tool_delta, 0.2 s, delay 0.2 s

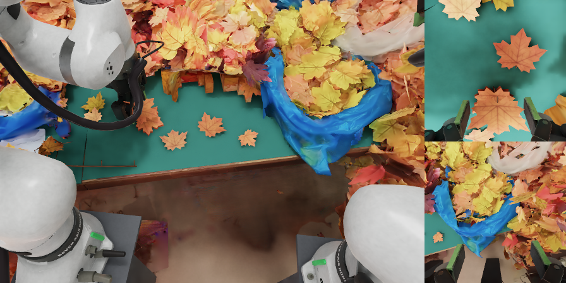R 396 302 426, 6 87 48, 100 -2 -9, 86. L -193 650 502, 1 100 3, 28 -4 96, 72. Camera 703, 2 85 52, 100 -3 0

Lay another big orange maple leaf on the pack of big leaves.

L489496514504502490484
